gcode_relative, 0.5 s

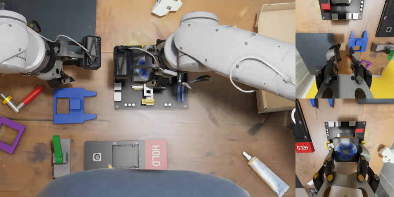R 423 3 89, -2 38 -93, 100 6 1, 70. L 397 191 117, 2 -29 -96, -100 -7 0, 24. Camera 197 -6 1036, 16 1 -99, 6 -100 0

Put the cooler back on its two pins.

T1 G91 G1 X-0.6 Y-1.7 Z-9.2 A0.0 B0.0 C0.0 S29.0
T2 G91 G1 X0.0 Y0.0 Z0.0 A0.0 B0.0 C0.0 S26.0
